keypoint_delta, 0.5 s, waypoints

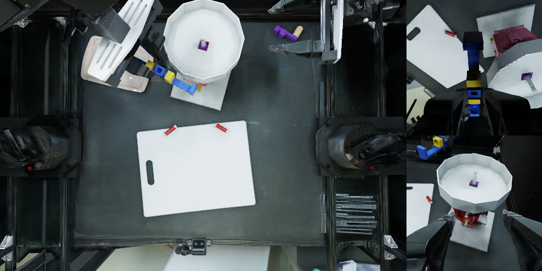R 143 403 219, -94 34 0, -4 -10 99, 61. L -77 406 135, 35 91 -21, 47 2 88, 18. Camera 701, 1 100 3, 100 -1 0

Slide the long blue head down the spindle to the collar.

R500500500500501495500500504 L562463556500498532534500558
